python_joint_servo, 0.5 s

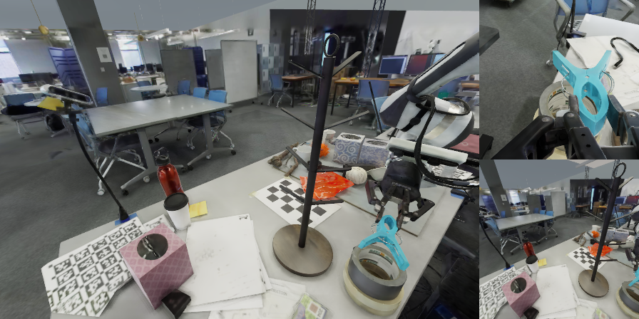R joints 2 35 -30 -111 59 81 15, 481 -5 169, -16 90 -41, 97 22 11, 32. Camera 428 455 517, 71 -54 -46, -63 -78 -5
arm.servo_j([0.035, 0.619, -0.527, -1.946, 1.034, 1.411, 0.266])
arm.gripper.move(0.032)

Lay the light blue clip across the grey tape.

arm.servo_j([0.052, 0.673, -0.505, -1.986, 1.097, 1.436, 0.338])
arm.gripper.move(0.000)
